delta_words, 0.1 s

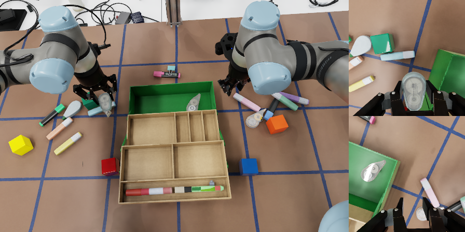R 168 675 398, 0 100 0, 91 0 42, 39. L -277 669 372, 3 99 -12, 96 0 29, 48. Camera 793, -5 91 41, 100 5 0

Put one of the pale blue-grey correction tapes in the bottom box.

R right 64 down 22 away 3 ccw 24 open 1 L right 102 up 13 away 16 tipaway 4 cw 9 tipleft 1 close 40
